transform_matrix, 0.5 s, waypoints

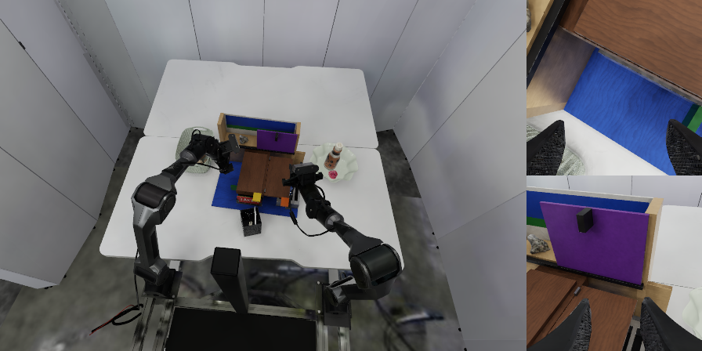R 397 -136 241, 90 30 -31, 31 -95 -2, 32. L 450 134 158, 32 -24 -92, -88 -44 -19, 71. Camera -158 -44 1065, 52 3 -85, 9 -100 3
right matrix: 0.301 0.310 0.902 0.397 0.082 -0.951 0.299 -0.136 0.950 -0.016 -0.311 0.241; gripper: 0.032
left matrix: 0.354 -0.879 0.318 0.450 -0.866 -0.437 -0.243 0.134 0.353 -0.189 -0.916 0.158; gripper: 0.071

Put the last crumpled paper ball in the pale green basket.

right matrix: 0.617 0.331 0.714 0.318 0.213 -0.944 0.254 -0.193 0.757 -0.004 -0.653 0.229
left matrix: 0.661 -0.386 0.643 0.531 -0.390 -0.909 -0.145 0.093 0.641 -0.155 -0.752 0.206; gripper: 0.078
